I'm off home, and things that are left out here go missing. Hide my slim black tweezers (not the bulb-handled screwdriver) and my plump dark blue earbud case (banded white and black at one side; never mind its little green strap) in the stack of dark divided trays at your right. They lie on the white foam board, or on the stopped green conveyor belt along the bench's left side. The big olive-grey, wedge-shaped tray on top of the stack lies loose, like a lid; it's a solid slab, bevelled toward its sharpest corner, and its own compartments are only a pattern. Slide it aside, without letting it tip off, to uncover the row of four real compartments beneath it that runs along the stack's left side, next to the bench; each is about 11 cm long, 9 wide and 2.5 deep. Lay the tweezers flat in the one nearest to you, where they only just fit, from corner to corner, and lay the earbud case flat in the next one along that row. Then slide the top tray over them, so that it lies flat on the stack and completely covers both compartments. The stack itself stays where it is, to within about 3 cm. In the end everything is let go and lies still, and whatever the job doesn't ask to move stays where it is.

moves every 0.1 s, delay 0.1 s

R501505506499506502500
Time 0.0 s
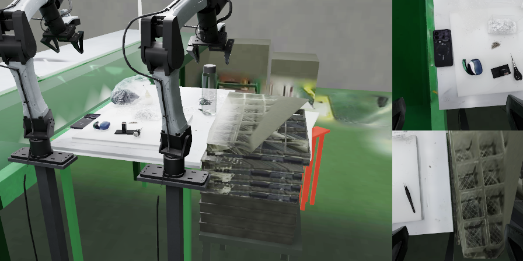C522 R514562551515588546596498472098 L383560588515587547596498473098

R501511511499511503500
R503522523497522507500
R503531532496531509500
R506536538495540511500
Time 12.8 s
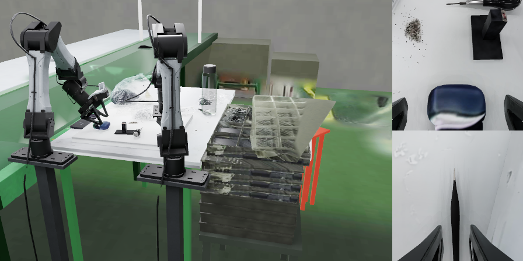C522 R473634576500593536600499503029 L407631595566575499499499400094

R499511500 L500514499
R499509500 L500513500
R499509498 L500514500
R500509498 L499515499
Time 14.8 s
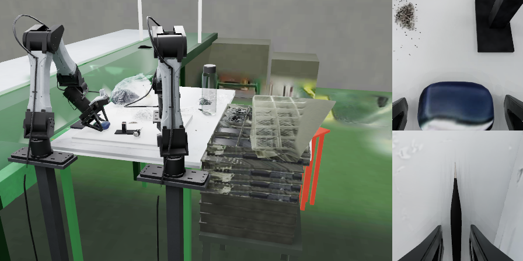C522 R473639576499593536600499504012 L407637595565576499501498400075

R500500500500500500489 L500500499500500500460
R500500500500500500493 L500499500500500500460
R500500500500500500493 L500499500500500500460
R500500500500500500493 L500499500500500500460
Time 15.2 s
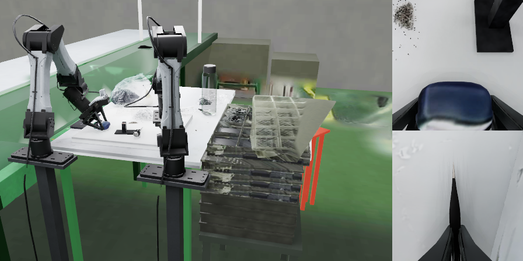C522 R473639576499593536600499504009 L407637595565576499501498400065

R501488500 L500487500
R502476499 L500476500
R504450498 L503453499
R506426499 L507431501
R513418496503504500493 L520424500503499498490
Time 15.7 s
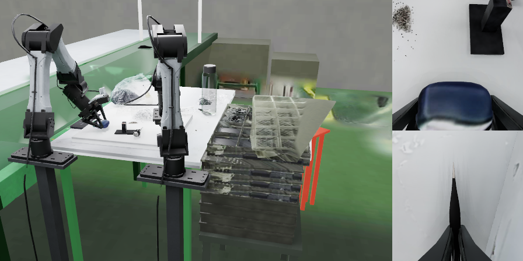C522 R473633575499594534600499504009 L407632594564576497501496400065

R520425487502508499493 L531430493502497498490
R535453470499522498493 L548451481498495497490
R544473461498534498493 L560466478497493496490
R553486457500544498493 L570476479498490496490
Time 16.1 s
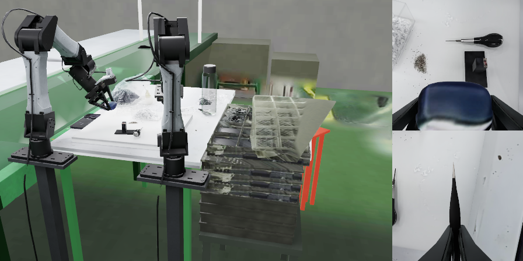C522 R477612574502592540600500495009 L419614591565576499500499400065

R559493456502549497493 L575482483500487495490
R563497456504552496493 L578482490502485494490
R564496458505552495493 L580479496504484493490
R560498461506547495493 L579477500505483492490
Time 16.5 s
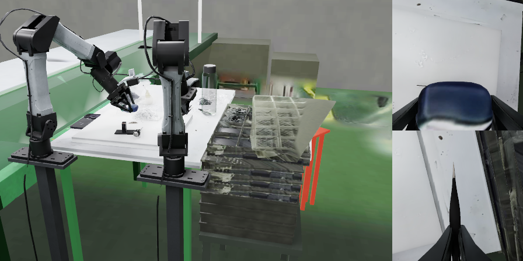C522 R493611561520592535588499453009 L443613579565576497502494400065

R557499464506541495493 L579477501505483492490
R550502467505527495493 L567478507505484492490
R546503470504516496493 L556477513506486492490
R543504474504508496493 L535476518506488492490
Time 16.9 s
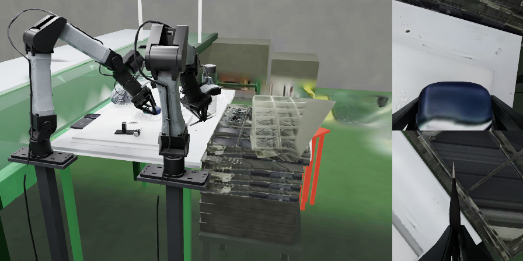C522 R509614549533590527564499424009 L465612571565576502510494401065

R541505478503502496493 L521477521506491492490
R535506483503498497493 L513479519506494493490
R531506486503496497493 L512480516506496493490
R520500495504495497493 L511480514506497493490
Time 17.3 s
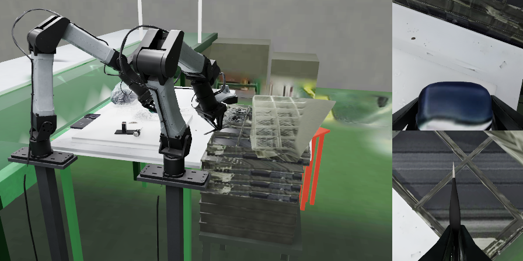C522 R522618539536590523557498418009 L469612573565575507517495402065

R511495503504495497493 L512480514506498493490
R505492507504495497493 L510482512505499494490
R503492506504497497493 L508486509504499495490
R503492504503499497493 L503493505502500497490
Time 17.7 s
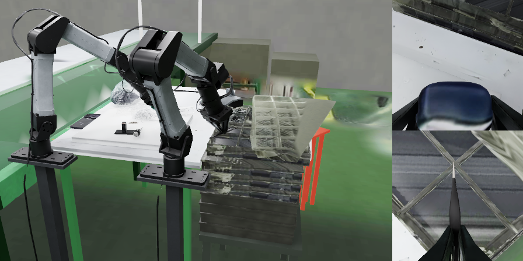C522 R525620538536590525560498420009 L471608575569572511518498402065

R504492503503500497493 L499499502
R503494502503500498493 L498501500
R503496502 L498501500
R502498501 L498501499
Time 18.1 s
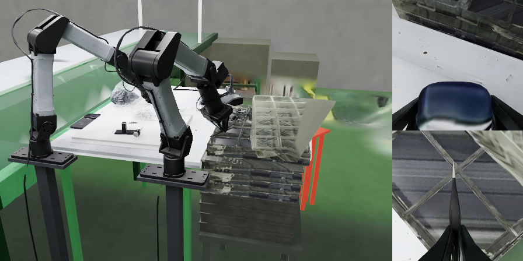C522 R526618539537588528561499421009 L472606576570570513519499402065

L498501499
L499501498
L499501497
L499501497
L499501497
L499501497
R500505499 L499501497
R501510498 L499501498
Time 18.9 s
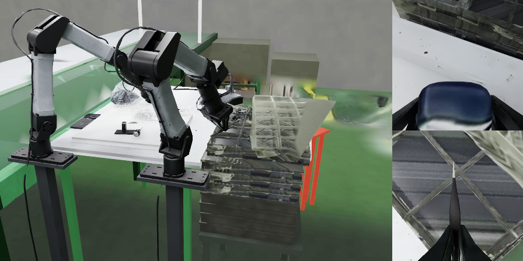C522 R526618539537588529561500421009 L472606577570570513519499402065

R502516497 L499501498
R502518497 L499501498
R501516498 L499501498
R500513499
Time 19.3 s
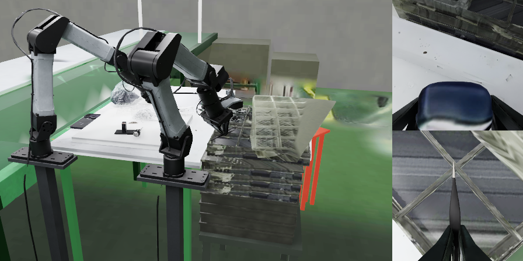C522 R526622538537588528561500421009 L472607576570570512519498402065

R498510498
R497509498
R497510498
R499511499
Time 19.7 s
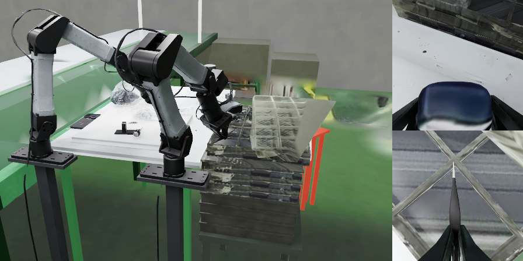C522 R525625537537588528561500421009 L472607576570570512519498402065

R500508499
R501508500499501500493
R501509500498501501493
R500510499497501503493
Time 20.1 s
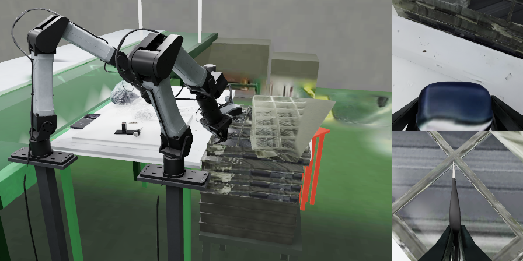C522 R525627537537588529561500421009 L472607576570571512519498402065

R500510498496501504493
R500508499496501505493
R500506501496500505493
R501504502496500506493
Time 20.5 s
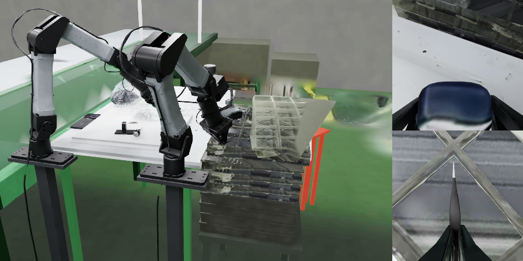C522 R525630537534590525561499421009 L472607576570571512519498402065

R501503502496500506493
R500502500497500505493
R499501499497500503493
R498500499
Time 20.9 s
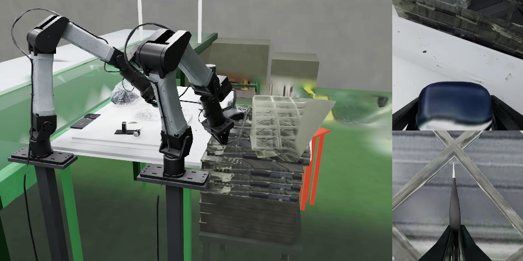C522 R526631538531592524561500421009 L472607576570570512519498402065

hold
hold
hold
hold
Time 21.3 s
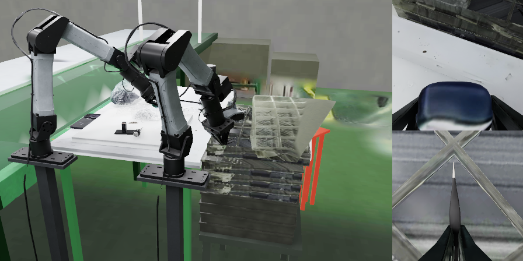C522 R525631537530593522561500421009 L472607576570570512519498402065

hold
hold
hold
hold
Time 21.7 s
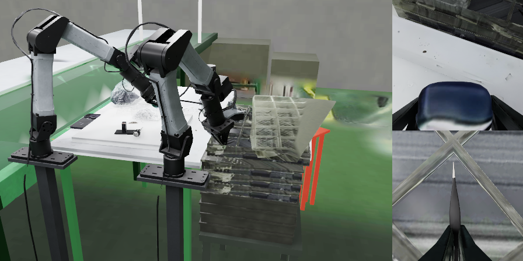C522 R525631537529593521561499421009 L472607576570570512519498402065

hold
R501500500500500500514
R501500500500500500514
R501500500501500500511
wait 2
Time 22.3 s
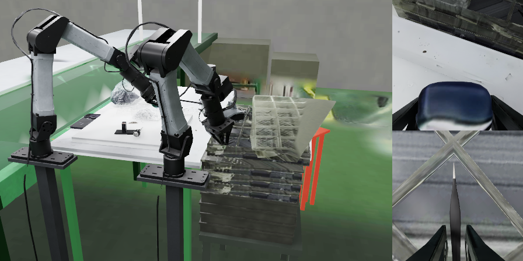C522 R525631537529593521561499421021 L472607576570570512519498402065

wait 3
R500490500
R499479500
R499463500
R500452500
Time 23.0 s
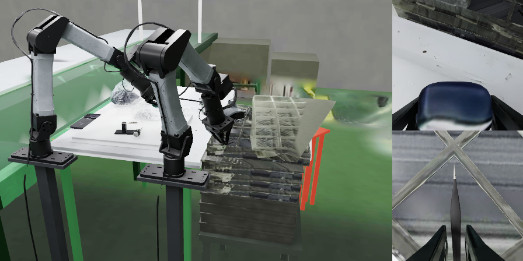C522 R525628538529593522561500421021 L472607576570570512519498402065

R502444498
R503441494496500502500
R518454494497497501500
R532467495498494500500
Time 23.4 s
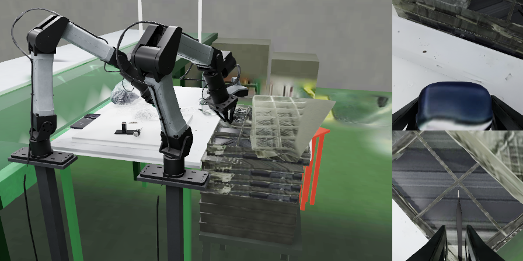C522 R530608541533591527560502420021 L472607576570570512519498402065

R550491497499490499506
R562503505500486497506
R571504514504483495507 L510501497
R577499522508481491500 L520502494
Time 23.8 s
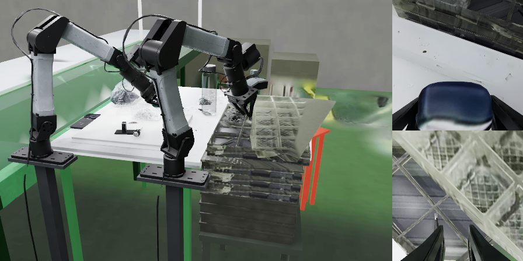C522 R547604538532591526562501421027 L472607576570570512519498402065

R581494526511481489505 L538502490
R581493527511481488500 L554503489500500499490
R581494526511481489505 L563504490
R580496526511481489500 L564506490500498499490
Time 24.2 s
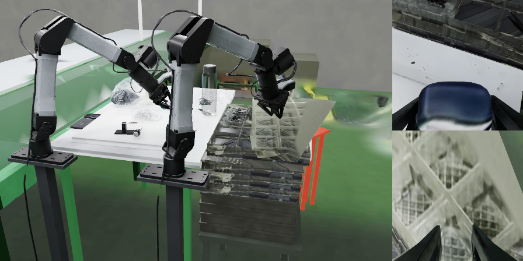C522 R573606542534586537571502429033 L483607570570571509514499401065

R580497525511482490505 L563506491500497499490
R578498524510483490500 L563506492500496499490
R571502525509484492500 L558509494500496499490
R563506525508486493500 L552513496499496500490
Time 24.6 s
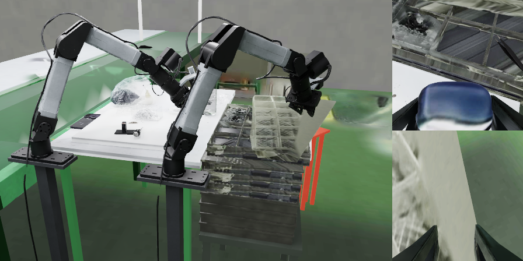C522 R605605548538577551580500440038 L506607564572568508512500401065

R551515526505489497500 L544519499499496502490
R543523526503492501500 L539522501499496502490
R532525523501495503500 L534523502499496503490
R524526518500497505500 L530523503498496503490
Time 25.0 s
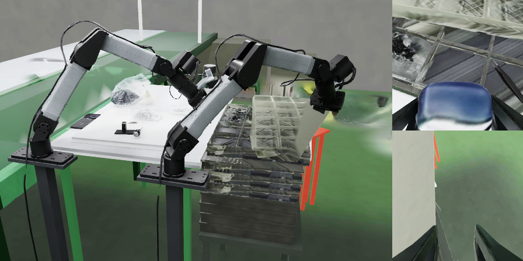C522 R622608555540572556584497445038 L518609563573568509512500401065

R508521511500497506500 L520519503498496503490
R499515507500498505500 L511515503499496502490
R491513504500498506500 L503513503499497502490
R492510504500498504500 L503511504499497502490
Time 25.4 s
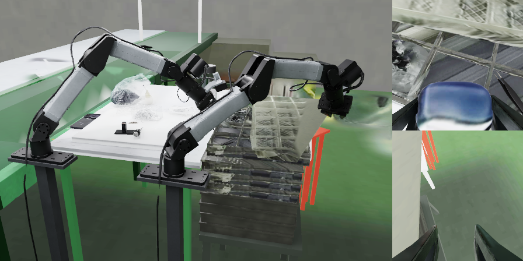C522 R628611557539573556584497446038 L523612563572569509513500401065

R493509504500498504500 L503511503499497502490
R494509504500498504500 L503511503499497502490
R494508504500498503500 L503510503
R497507504 L502508501
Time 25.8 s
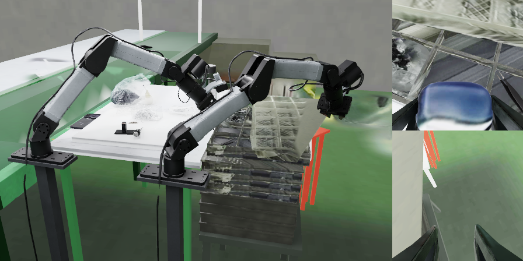C522 R627612557536574557584500446038 L524614564571569510515499401065

R498505504 L501504500
R499505503
R499504503 L501498500
R500501502 L501498500
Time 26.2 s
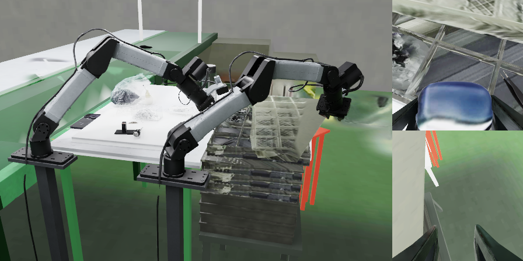C522 R627614557535575557585501447038 L524615564570570511516499401065

R500498501
R501497500
R501497500
R501497500
R501497500
R501497500
R501498500
R501498500
R501498500
R502505504 L508501501500503499490
R504512508500499500500 L515504502500506499490
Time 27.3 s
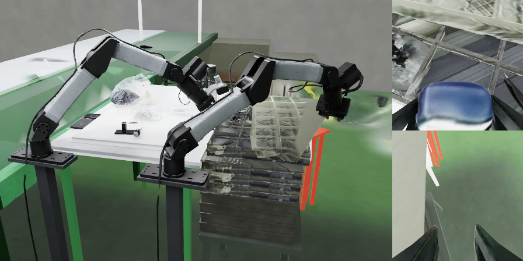C522 R627614558535574557585500447038 L524615564571570511516499401065

R505520512 L521507502500509500490
R506528514 L521513499500511502490
R503530510 L519517498499512503490
R503527507499500501500 L517518497499512504490
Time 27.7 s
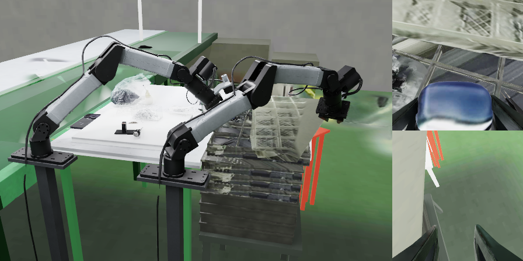C522 R628619561534574558586500449038 L533614565574567507510500400065

R504521504 L511520497498510504490
R505520503499501500500 L504521498498508504490
R504517502 L497525498498506505490
R502516501 L495525500499504504490
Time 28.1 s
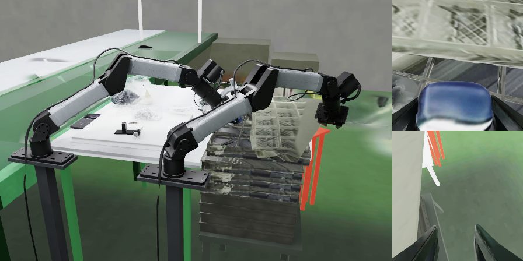C522 R628624563533574558586501450038 L539618564574568501502500400065

R502511500 L495519501499503503490
R503504499 L496518502499502502490
R503503499 L496519502
R502505499 L496522503
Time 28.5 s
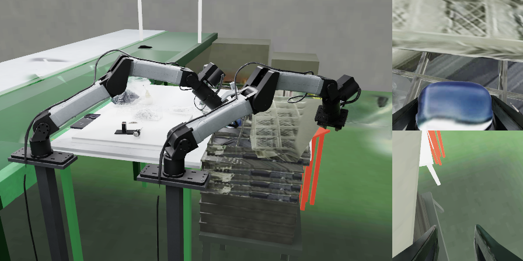C522 R628626564533575558587501450038 L539621563573569500500500400065

R501506498 L495522502
R501506498 L496521503
R501504499 L496521503
R500503499 L497520503
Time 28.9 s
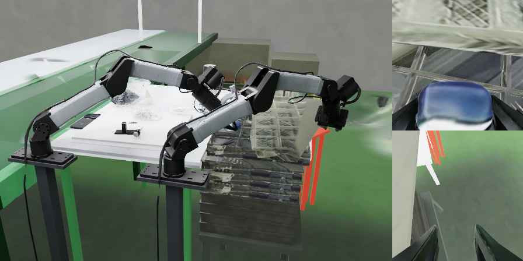C522 R629626563533575557586500450038 L538624563572569499500499400065

R499503500 L497520503
R499502500 L496518503
R498503500 L496516503
R498503500 L496514503
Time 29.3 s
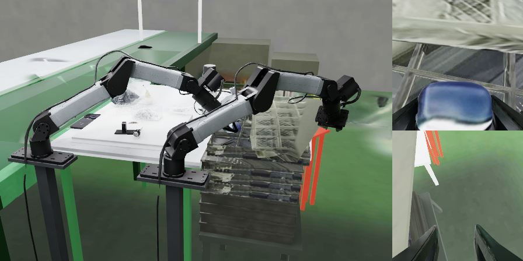C522 R629626563534575557586500449038 L538626563572569500500500400065

R499502499 L496513503
L496513503
L496513503
L496512503499501501514
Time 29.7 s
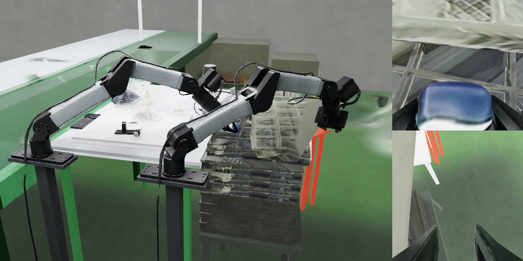C522 R628628563533576557586501449038 L538626563573569499499499400065

L496509502499501501508
L498504501500501501507
L498504495
L498503496
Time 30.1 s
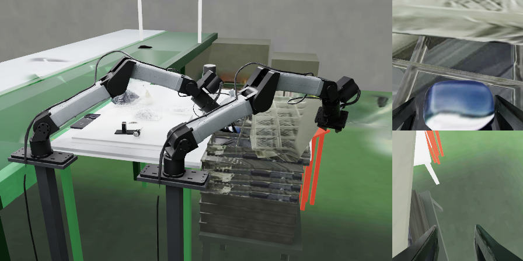C522 R628628563533576557586501449038 L538628565573568498499499400073

L498504496
L498503496
L498503497
L498503499
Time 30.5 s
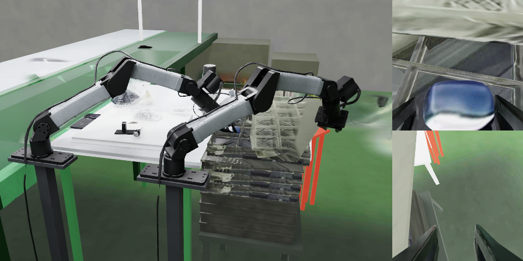C522 R629627563533575557586501449038 L538628565573568498499499400073

L498503500
L498503500
L498503500
L499503500
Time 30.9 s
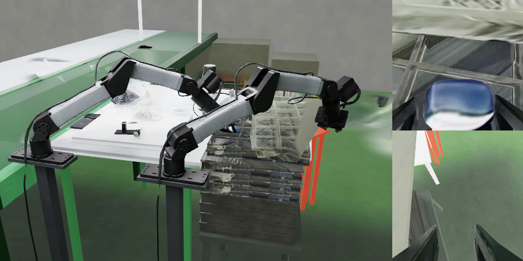C522 R629627563533576557586501449038 L537628565572569498498499400073

L499503500
L499503500
L499503500
L499503500
L499503500
L499503500
L499503500
L494492500
L490482500
R495499505500497499484 L482469500
R490499510501494499484 L476457498
R485499515501492499476 L461443497
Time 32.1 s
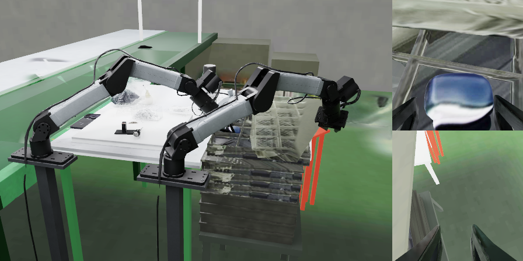C522 R628628563533576557586501449028 L535628565570571498499499400073

R481496520502489499484 L451431497500501496500
R479488523502489498491 L438423497501500494510
R478482524501490497500 L434420497502500491510
R473484524499491499500 L435422497503499489517
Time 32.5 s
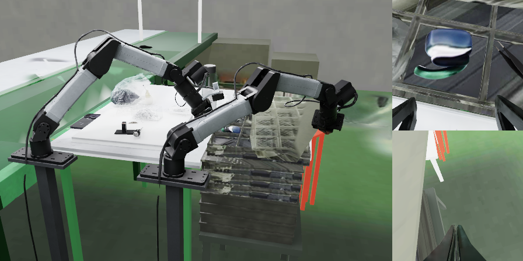C522 R625631565529576558589501454002 L512618562563578497501495400082

R466485528498491501500 L437425497504499488511
R462488529497491502500 L452434498505499488511
R460491528496491503500 L464443499505500488506
R460494526496491504505 L483457500504501489500
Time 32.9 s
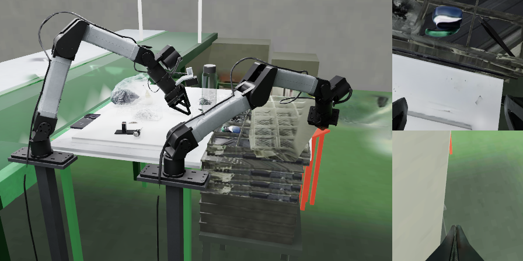C522 R622628570528577558591498459001 L494606560564576499503496400096

R458494526496491505505 L492469501503501491500
R462494522497492505505 L500474502502501492500
R466494519498494505505 L501474502503501492500
R472488514499495505505 L502473503503500491500
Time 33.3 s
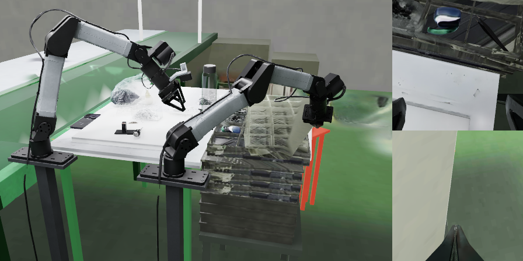C522 R618628573527578556592496462001 L490603559565576499502496400097

R476481509500495505505 L503472503503500491500
R477476505499496505505 L503474503503500491500
R477471501499496505505 L504478503503500492500
R475473496498496505505 L504487502502500495500
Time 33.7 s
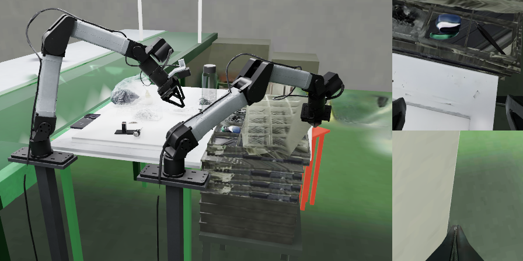C522 R616627573524580555593497463001 L490597560570572500502498400097

R474475490496496505505 L502497501
R472476485495496505505 L501502501
R472479482494496505505 L500503500
R476484486496497505505 L500503500
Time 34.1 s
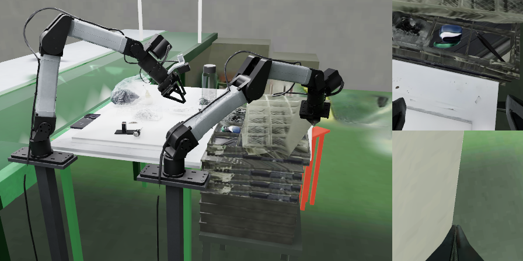C522 R613624570523582553593498464001 L491595560571570501502499400097

R480487492497497504505 L500503500
R483489496498497503505 L500503500
R485490497499498503505 L500503500
R486489497499498503505 L500503500
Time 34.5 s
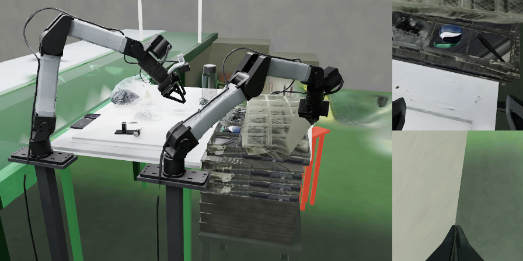C522 R611623568521583551594498465001 L491595560571570501502499400097

R486489497499498503505 L500503500
R488491498499498502505 L500503500
R492493500500499501505 L500503500
R496495502501499500505 L500503500
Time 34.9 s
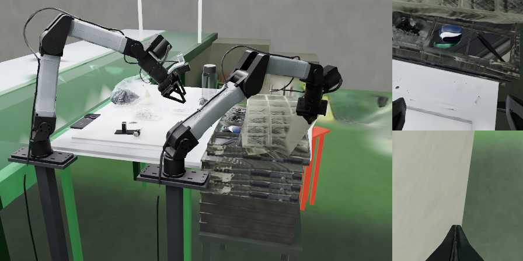C522 R607621567517585549594501466001 L491595560571570501502499400097

R500497503501499499505 L500503500
R501497504501499499505 L500503500
R501497504501499499505 L500503500
R501498504501500499505 L500503500
R501498504501500499505 L500502500
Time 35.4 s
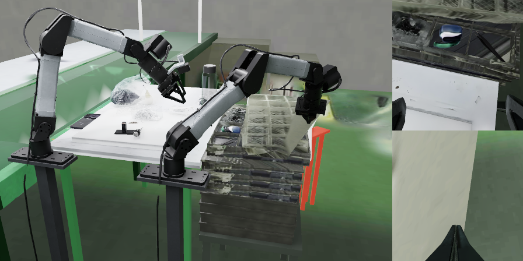C522 R607621567517585549594501466001 L491596560571570501502499400097

R502498503501500499505
R501498503
R501498503
R502498503
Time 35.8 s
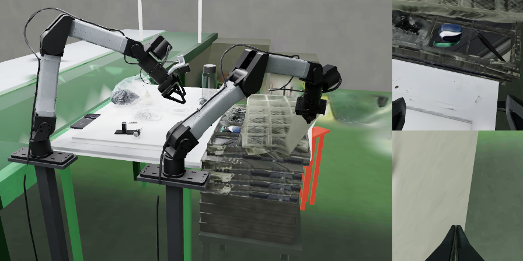C522 R607621567517585550594501466002 L491596560571571501502499400097

R502498501
R502499500
R502500498
R503501497
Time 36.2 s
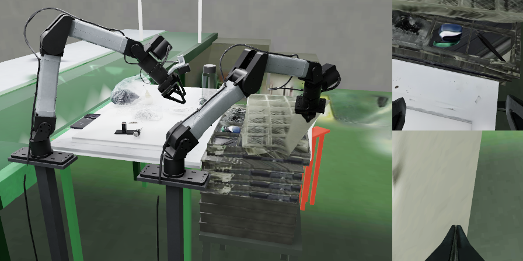C522 R607620568517585551594501467002 L490596560571571501502499400097

R502501497
R511501503503502498500
R519500510507503497500
R530500518512504495500
R538505523515505494500
R537519522515506497500
R534527519514506498500
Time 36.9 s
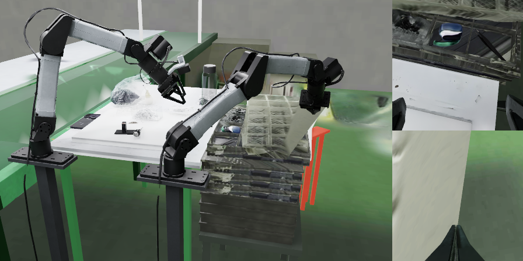C522 R614614574525576560594497465002 L490596560571571501502499400097

R525532513508505500500
R519531509504504501500
R512529505500503501500
R504529503498502502500
